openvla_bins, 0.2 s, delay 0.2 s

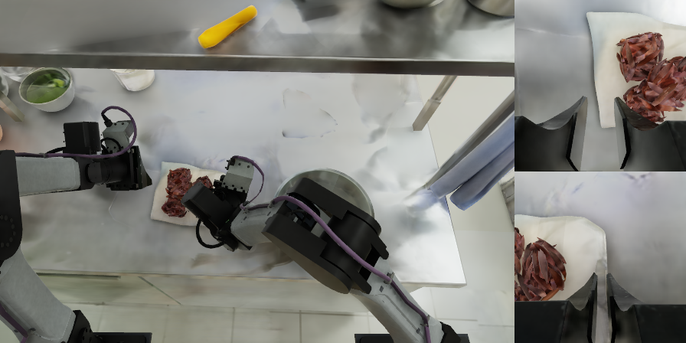R -77 63 880, 0 -44 90, 96 25 13, 9. L -287 22 861, 31 -9 95, 95 0 -31, 29. Camera 843, -1 -48 -88

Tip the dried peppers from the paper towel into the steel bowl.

127 127 127 129 128 129 0 131 132 144 129 128 128 84
